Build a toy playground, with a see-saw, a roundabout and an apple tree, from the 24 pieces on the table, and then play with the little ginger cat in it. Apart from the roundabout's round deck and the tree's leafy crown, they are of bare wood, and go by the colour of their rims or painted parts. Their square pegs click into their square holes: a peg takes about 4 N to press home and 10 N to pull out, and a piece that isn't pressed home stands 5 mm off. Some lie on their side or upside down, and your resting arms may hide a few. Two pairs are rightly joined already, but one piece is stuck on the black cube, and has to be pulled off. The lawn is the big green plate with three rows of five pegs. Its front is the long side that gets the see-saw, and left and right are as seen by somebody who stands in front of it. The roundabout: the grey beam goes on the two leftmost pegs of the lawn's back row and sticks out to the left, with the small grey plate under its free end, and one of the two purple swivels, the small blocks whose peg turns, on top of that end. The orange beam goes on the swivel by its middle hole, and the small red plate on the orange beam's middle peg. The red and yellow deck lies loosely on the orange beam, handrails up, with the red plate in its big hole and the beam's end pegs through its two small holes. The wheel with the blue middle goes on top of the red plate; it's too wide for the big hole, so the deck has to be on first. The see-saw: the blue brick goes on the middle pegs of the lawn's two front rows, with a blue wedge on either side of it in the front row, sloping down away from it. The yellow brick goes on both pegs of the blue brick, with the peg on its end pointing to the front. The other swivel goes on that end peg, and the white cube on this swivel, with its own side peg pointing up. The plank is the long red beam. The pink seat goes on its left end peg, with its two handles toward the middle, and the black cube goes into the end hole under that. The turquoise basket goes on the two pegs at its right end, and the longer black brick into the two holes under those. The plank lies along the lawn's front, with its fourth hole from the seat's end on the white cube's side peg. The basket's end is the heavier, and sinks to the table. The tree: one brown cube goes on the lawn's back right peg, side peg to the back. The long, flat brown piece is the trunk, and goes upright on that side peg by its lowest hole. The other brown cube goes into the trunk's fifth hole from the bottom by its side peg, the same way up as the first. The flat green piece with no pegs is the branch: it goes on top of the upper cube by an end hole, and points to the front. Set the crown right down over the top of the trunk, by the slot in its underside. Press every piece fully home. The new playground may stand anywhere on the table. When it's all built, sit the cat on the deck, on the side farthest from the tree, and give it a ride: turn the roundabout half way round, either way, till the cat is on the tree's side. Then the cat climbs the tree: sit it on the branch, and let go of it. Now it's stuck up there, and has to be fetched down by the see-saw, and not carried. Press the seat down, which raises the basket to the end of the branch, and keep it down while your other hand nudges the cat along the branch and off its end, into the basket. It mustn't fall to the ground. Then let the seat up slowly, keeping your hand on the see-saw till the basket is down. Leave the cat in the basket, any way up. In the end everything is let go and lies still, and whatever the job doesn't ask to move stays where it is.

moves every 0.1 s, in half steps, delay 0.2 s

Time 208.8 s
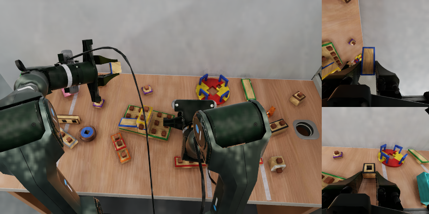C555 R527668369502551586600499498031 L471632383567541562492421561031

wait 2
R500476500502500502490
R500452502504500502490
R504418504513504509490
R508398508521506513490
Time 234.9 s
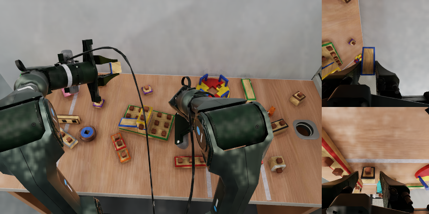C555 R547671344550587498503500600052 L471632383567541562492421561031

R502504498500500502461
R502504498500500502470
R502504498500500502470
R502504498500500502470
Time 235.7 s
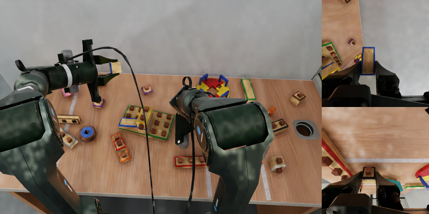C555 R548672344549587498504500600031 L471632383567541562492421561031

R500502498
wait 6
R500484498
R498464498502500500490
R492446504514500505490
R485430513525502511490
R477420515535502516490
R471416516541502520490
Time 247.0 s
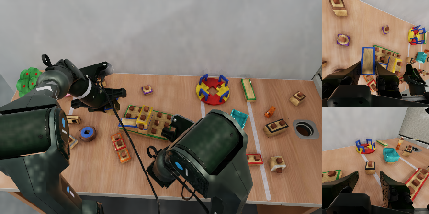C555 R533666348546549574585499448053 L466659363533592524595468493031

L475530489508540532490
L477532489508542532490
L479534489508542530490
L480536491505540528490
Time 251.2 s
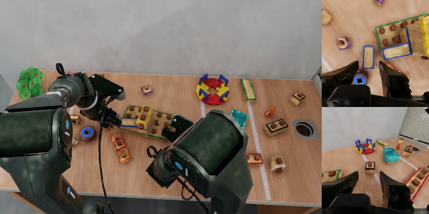C555 R533666348546549574585499448053 L460665358513597519585500447051

L505486510483500511500
L504492508484502509500
L504496504484502509500
L504498504482500509500
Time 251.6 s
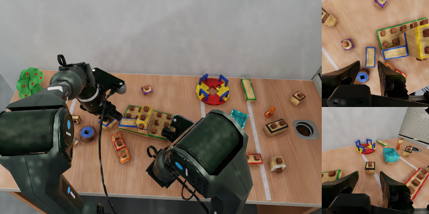C555 R533666348546549574585499448053 L460662360508599514585501448046

L506496508482500509500
L504496504484500507500
L502496500484500507500
L502496502484500507500
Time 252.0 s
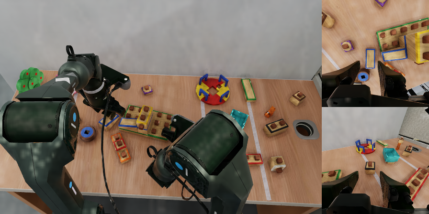C555 R533666348546549574585499448053 L461662362504600507585500447046

L502498500488500507500
L500500498492502504500
L498502496
L498502496
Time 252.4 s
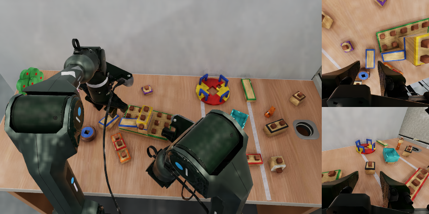C555 R533666348546549574585499448053 L462661363501600501585500447046

L498502496
hold
hold
hold
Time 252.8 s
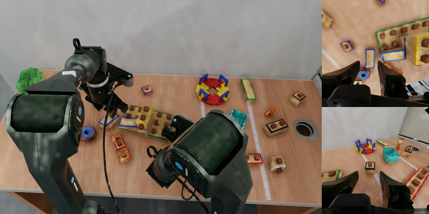C555 R533666348546549574585499448053 L462661362501600500585500447046

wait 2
L500516500
L498530498500498500500
L498532498
L498534498
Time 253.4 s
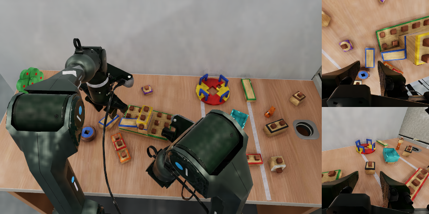C555 R533666348546549574585499448053 L462662362500600499585499447046

L498530502
L498526502
L498524502
L498518502
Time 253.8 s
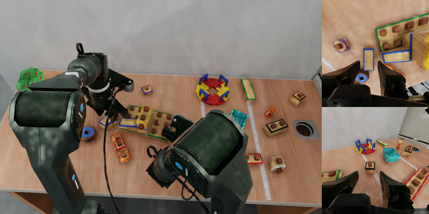C555 R533666348546549574585499448053 L462667361500600498585499447046

L498518502
L498520502
L498520500
L498514500
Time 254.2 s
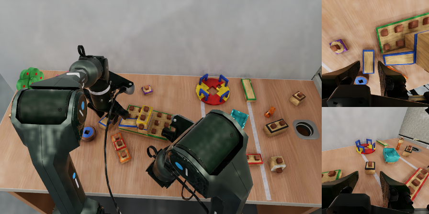C555 R533666348546549574585499448053 L462669362500600498585499447046

L498508500
L498506502502498500460
L498504502502498500460
L498504500502498500469
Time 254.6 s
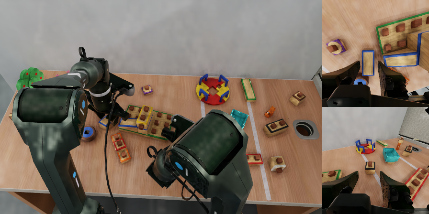C555 R533666348546549574585499448053 L462671361500600498585499447032

L498504500502498500471
L498504500500498500471
L500504500500498500471
hold
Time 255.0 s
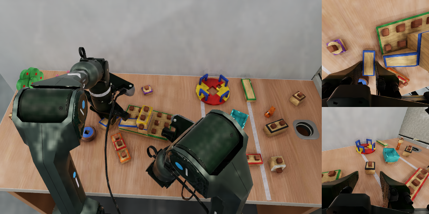C555 R533666348546549574585499448053 L462671362500600499585499447031

hold
hold
hold
R496488506504500508500
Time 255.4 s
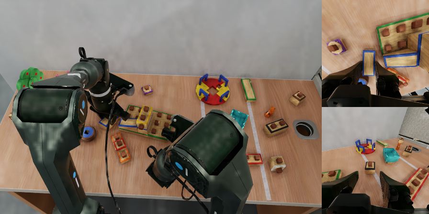C555 R533666348546549574585499448053 L462671362500600499585499448031

R491476513511500515500
R481464521515500527500
R473458527518498533500
R464452536520494539500
R456448542520490541500
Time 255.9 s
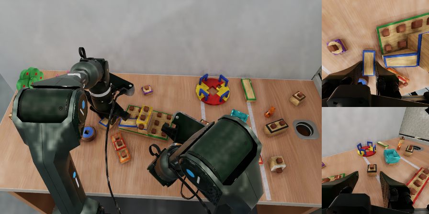C555 R532662349541549577584512448053 L462671362500600499585499448031

R452444549520488543500
R451440551520486543500
R451436551520486543500 L500480502502500500490
R449430551520484541500 L500458504506500500490
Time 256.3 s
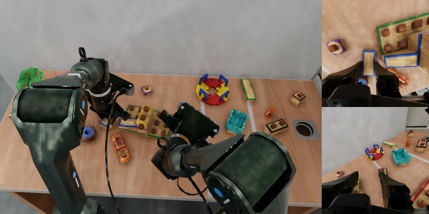C555 R526654355526549583580537453053 L462671362500600499585499448031

R451422551518482541500 L502432508514502499490
R453416551518480541500 L505406512524504499490
R456408548518476539500 L511384513532508498490
R460402546518474537500 L517372511536512500490
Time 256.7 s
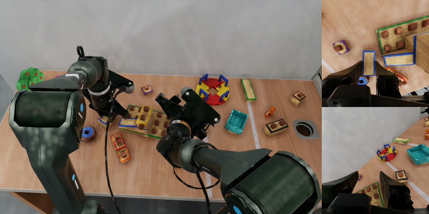C555 R519644362509544589571560463053 L462665363501600506585503448031

R470400540514474531500 L524380505534520500490
R480402533509474526500 L530392498530524502490
R497418522503478516500 L540410494524530503490
R509430514499480510500 L546420492520534505490
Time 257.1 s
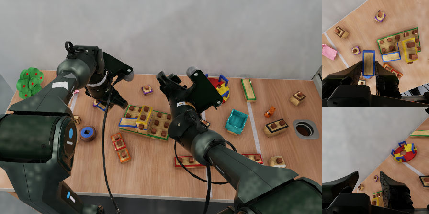C555 R515630369490537592561576476053 L464648365502597524582513444031

R524448505492486502500 L552430489516542507490
R536456498488490499500 L557438487514546507490
R558470489482498495500 L557448485510546507490
R573480482478504491500 L557454483509546510490
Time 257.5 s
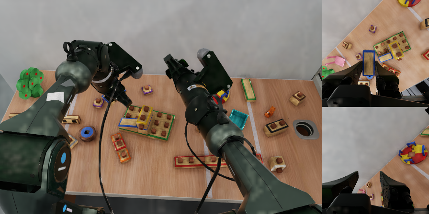C555 R518621370481540590558578477053 L472639364505594533568521430031

R559488485482506491500 L541464486506534508490
R563494481481508489500 L539468486506532506490
R571496476479514487500 L539470486504532506490
R575496474479516487500 L539470486504532506490
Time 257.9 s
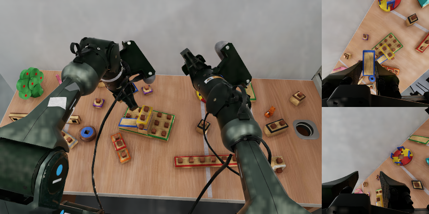C555 R528620367485551585559573466053 L479636363509593535552526418031

R579498470477518487500 L541472484504534508490
R580502466477520487500 L543474482504534508490
R574500468481520489500 L539476482504532508490
R574502464481522489500 L541478482502534508490
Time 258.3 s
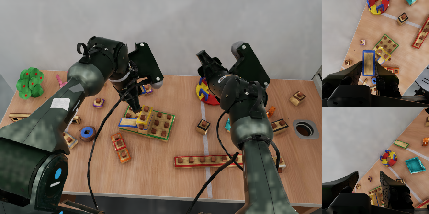C555 R540622362496563578559564451053 L486634361511593534536528411031

R578502460481524489500 L541480480502534508490
R570502462482522491500 L537482482502532508490
R572504458482524491500 L541488480500536508490
R572508454481526489500 L547494478499540510490
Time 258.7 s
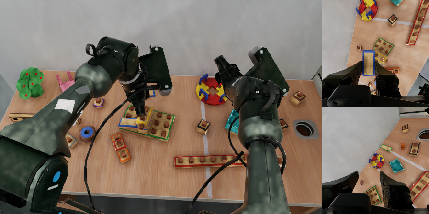C555 R551624356508571570554556437053 L492634359514593534519531407031

R556504465487520491500 L537494480498532508490
R546506470492516492500 L537504478495532510490
R539512474494514492500 L539512478493534512490
R529512480494510494500 L541526476489536515490
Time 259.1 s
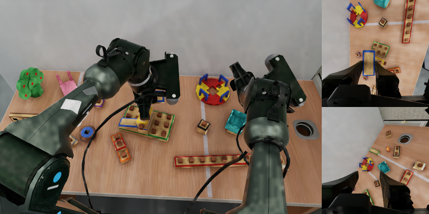C555 R560626351518576562548548427053 L498634357515594531501531405031

R517508487496506496500 L535534476487534515490
R512500493 L525548479481528517490
R508498496 L517558479479522517490
R508498498 L507556482479516515490
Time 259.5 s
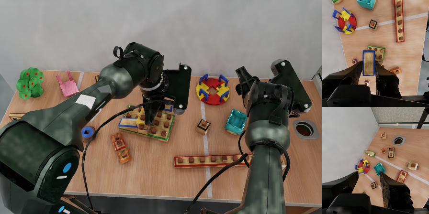C555 R562628348522577560546546424053 L504641354513597522482524405031

R506496498 L501548484481512513490
R506498498 L497540484483508511490
R504498500 L497536484485506511490
L495530484484504509490
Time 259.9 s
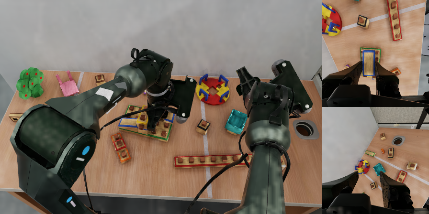C555 R563627348522577560545546424053 L504651353507599512475513404031

L495526486486504509490
L497514488490504507490
L497512488490502505490
L495512488490502505490
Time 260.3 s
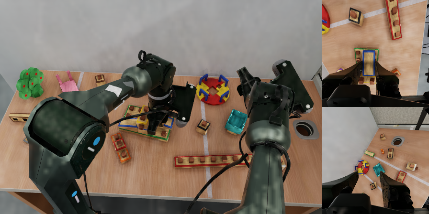C555 R563627348523577560546546424053 L504657352503600506474507404031

L495512488490502507490
L495512488490502507490
L495512488490502505490
L493510486490502505490
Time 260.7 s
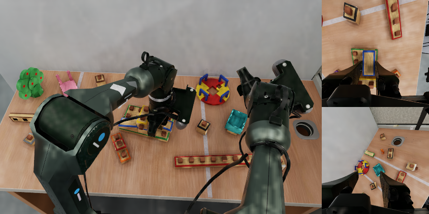C555 R563627348523577560546546424053 L504660352502600503474503404031

L493508488492502504490
L495502490494502504490
L498498492494502502490
L498494492
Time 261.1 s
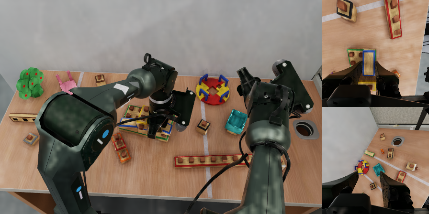C555 R563627348523577560546546424053 L503662351500600500474500404030

L498494492
L498492494
L498492494
L498492494
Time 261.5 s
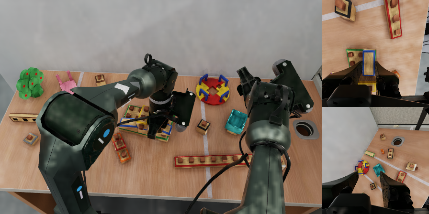C555 R563627348523577560546546424053 L503662351500600500473500404030

L500494496
L502494500
L504496502
L502496502
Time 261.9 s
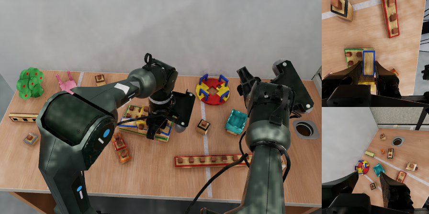C555 R563627348523577560546546424053 L502662350498600498473498404030

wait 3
L500500500502498502490
L500500500502496504490
L496504502502496504490
L492508502
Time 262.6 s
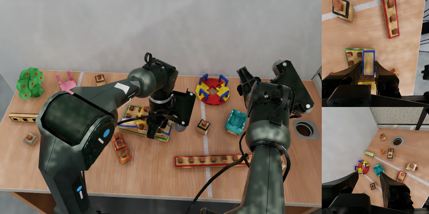C555 R563627348523577560546546424053 L503662350499600498473498404030

L490512505
L490510503
L492510502
L494508502
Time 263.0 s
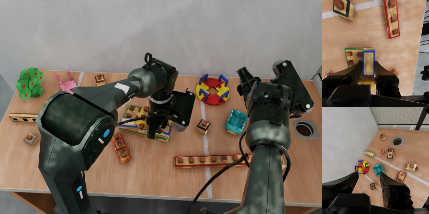C555 R563627348523577560546546424053 L502662350498600498475498403030

L494508502
L494506504
L494506504
L496506504
L498506502
L498504502
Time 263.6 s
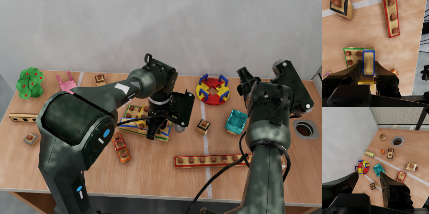C555 R563627348523577560546546424053 L502662350497600498474498403030

hold
hold
hold
hold
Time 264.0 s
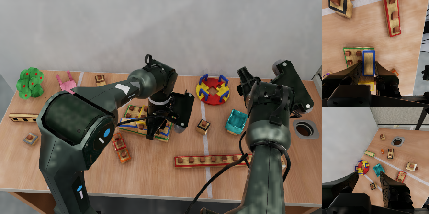C555 R563627348523577560546546424053 L502663350497600499474498403031

L500502500
L498506502
L498510502
L500512500
L500514500
L500516500
L500512498
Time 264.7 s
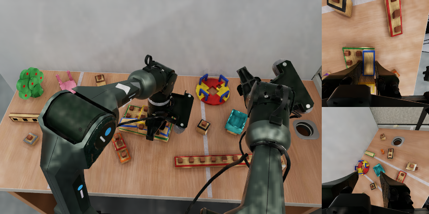C555 R563627348523577560546546424053 L501664351497600499474498403031

L500510498
L500504498
L500504498
L500504498
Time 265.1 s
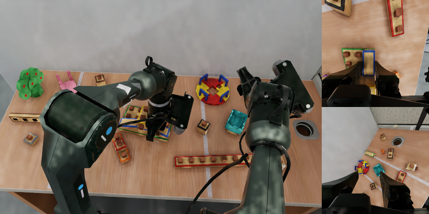C555 R563627348523577560546546424053 L501666351497600499474498403031

L500504498
L500504498
L500504498
L500504498
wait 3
L498510496498500502490
L496518492494500504490
L493524488494500504490
L491530486492498506490
L491530486490498507490
L491528484490498507490
L491522484490500507490
L491522484490500507490
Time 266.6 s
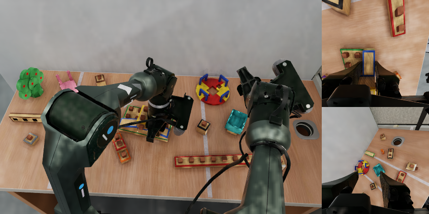C555 R563627348523577560546546424053 L501667351497600499475498403031

L491522486490500505490
L491522486490500505490
L496510492494500504490
L498498498498500502490
L500500500500500502490
L500502500500500500490
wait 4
R506510494498506506500 L500500500
R511522489495512512500 L500496500
R521534483493522520500 L500496500500500500524
R527544479491530526500 L500496500500500500524
R529548474494536532500 L500496500500500500519
R526552471494538534500 L500490502
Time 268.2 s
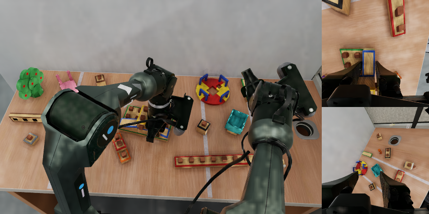C555 R567630346523580556536546419053 L501668350497600498475497403050

R524552469494540534500 L502466504
R522552467494540536500 L502444504
R520550465494542536500 L504430504
R518550465494542536500 L502426500
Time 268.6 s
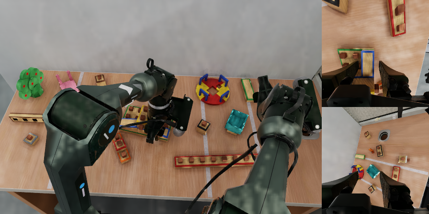C555 R572636342521585549512547413053 L501666351497600498475497403053

R516548465496542536500 L500446498
R516546463498542534500 L498466498
R512544463498542534500 L500478498
R510542465498540534500 L500482498
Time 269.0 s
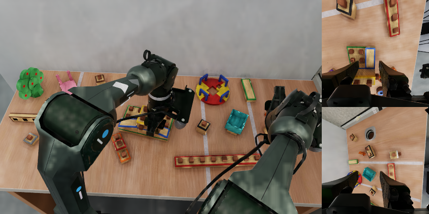C555 R577642337517589543484545412053 L501659351497600499475498403053

R508540468500540536500 L500482500
R508538468500542536500 L500484500
R506538468502542536500 L500486500
R504536468502542536500 L500492500
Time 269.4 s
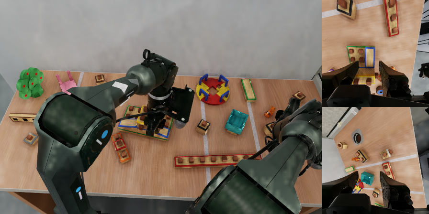C555 R580647332512591539460540418053 L501658351497600499476498403053

R502536468504542536500 L500496500
R502534470504544534500
R501532472504544534500
R501530474506544534500
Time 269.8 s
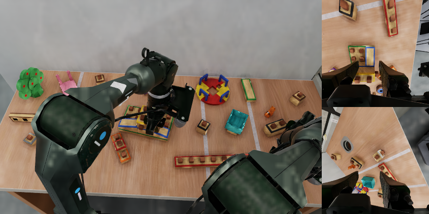C555 R583651327506592539437534430053 L501657351497600499475498403053

R501530474506542536500
R499530476508542536500
R499528478508542536500
R499528480510544534500
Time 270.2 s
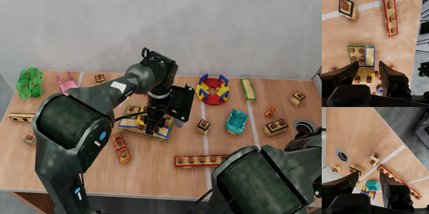C555 R585655323502592540419525447053 L501657351497600499475498403053

R499528480510544534500
R497528482510544534500
R493520490507532526500
R494520494507526522500
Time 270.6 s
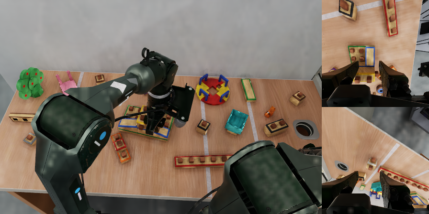C555 R588658320498590544407514467053 L501657351497600499475498403053

R494520494507524520500
R494522494507526520500
R494516496505520516500
R494518500505518514500
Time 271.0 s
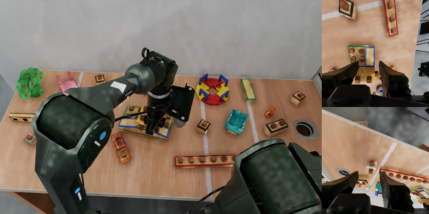C555 R588661319496588547403507479053 L501657351497600499475498403053

R494520500505516512500
R494522500505518512500
R494520500503514510500
R494514500502512508500
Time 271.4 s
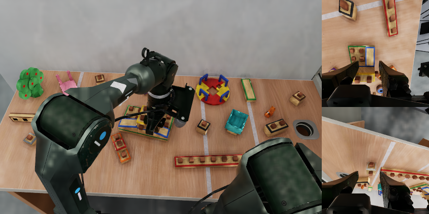C555 R588663319496587548401503485053 L501657351497600499475498403053

R494510500502508508500
R492508500502508508500
R492506500502506506500
R492504500502506506500
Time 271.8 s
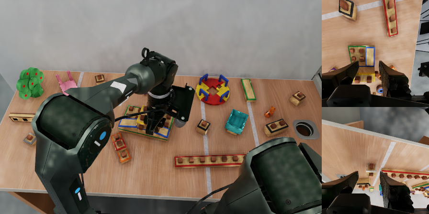C555 R589664319496587549401502487053 L501657351497600499475498403053

R492504500502506506500
R494504500500506504500
R496504500
hold
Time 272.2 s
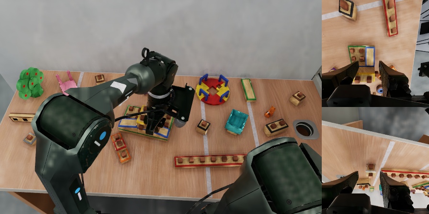C555 R588664319495587549401501489053 L501657351497600499475498403053

hold
hold
hold
R497512510500498500500
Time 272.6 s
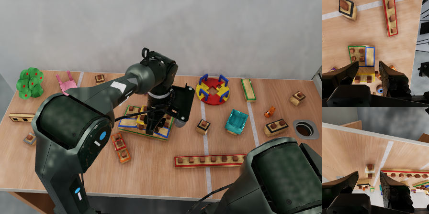C555 R588664319495587549400500490053 L501657351497600499475498403053

R497522518
R497526520
R497524518
R499520516
R499520512
